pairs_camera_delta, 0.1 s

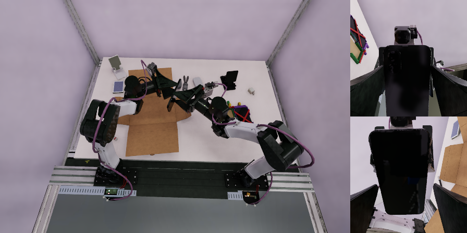R 12 -87 843, -75 -61 26, 7 31 95, 85. L 1 -132 855, 96 -29 3, -7 -31 -95, 72. Camera 930, 0 -49 -87

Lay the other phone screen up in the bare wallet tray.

R: position x=-3 y=-7 z=-1 rotation rx=+0.5 ry=-0.2 rz=+0.5 grip=+1 | L: position x=+0 y=-2 z=-1 rotation rx=+0.3 ry=+0.0 rz=-0.1 grip=-41
